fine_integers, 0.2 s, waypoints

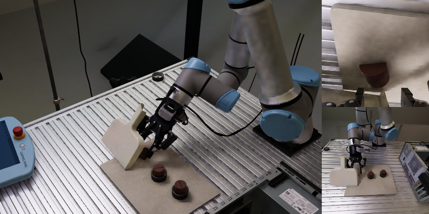R 450 -194 43, 77 8 -63, -11 99 0, 46. Camera 931 535 891, -47 -63 -62, -80 60 0
44982,-19409,4270,-1200,22532,535,4579

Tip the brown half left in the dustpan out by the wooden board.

45326,-19437,4479,-1063,22387,569,4613
